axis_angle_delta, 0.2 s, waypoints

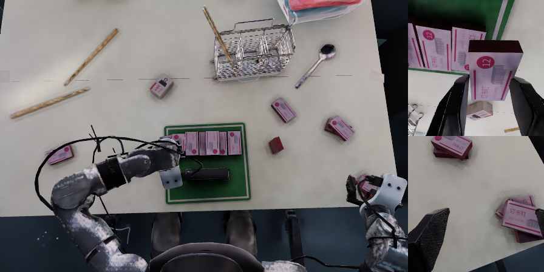R 184 -409 104, 65 -26 -71, -34 -94 3, 79. L 282 94 74, 26 5 -97, -19 98 0, 36. Camera 149 7 863, 21 -1 -98, -1 -100 1

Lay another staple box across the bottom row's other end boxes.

right position: -1.3 -2.9 -0.1; rotation: 0.07 0.00 -1.00 8.2; gripper: 7.9
left position: 1.1 -2.5 0.6; rotation: -0.05 -0.07 -1.00 6.2; gripper: 2.4
